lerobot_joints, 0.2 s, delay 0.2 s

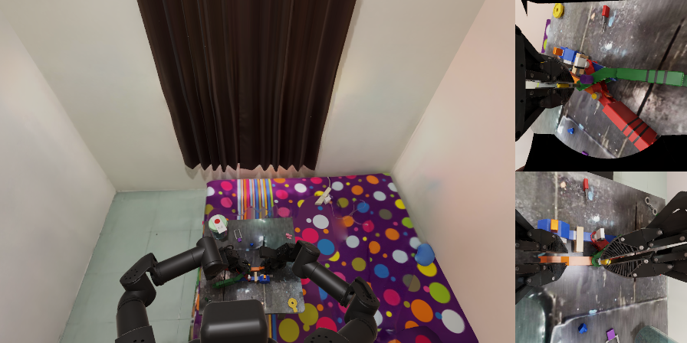R joints -45 -46 64 -97 -10 31 57, 437 -103 38, -3 50 -87, 100 5 0, 16. L joints -61 29 -72 -103 -115 -67 -5, 430 -25 82, 20 -42 -88, 91 42 0, 10. Camera -40 -46 1335, 65 -2 -76, 0 -100 2
{"right_j1.pos": -44.8, "right_j2.pos": -46.5, "right_j3.pos": 64.0, "right_j4.pos": -97.0, "right_j5.pos": -9.8, "right_j6.pos": 30.5, "right_j7.pos": 56.8, "right_grip.pos": 15, "left_j1.pos": -60.9, "left_j2.pos": 28.7, "left_j3.pos": -72.5, "left_j4.pos": -102.6, "left_j5.pos": -114.5, "left_j6.pos": -67.3, "left_j7.pos": -5.1, "left_grip.pos": 9}

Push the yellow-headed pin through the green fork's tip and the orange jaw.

{"right_j1.pos": -44.8, "right_j2.pos": -46.5, "right_j3.pos": 64.0, "right_j4.pos": -97.0, "right_j5.pos": -9.8, "right_j6.pos": 30.5, "right_j7.pos": 56.7, "right_grip.pos": 0, "left_j1.pos": -60.2, "left_j2.pos": 28.4, "left_j3.pos": -73.6, "left_j4.pos": -101.5, "left_j5.pos": -116.1, "left_j6.pos": -65.7, "left_j7.pos": -4.3, "left_grip.pos": 0}
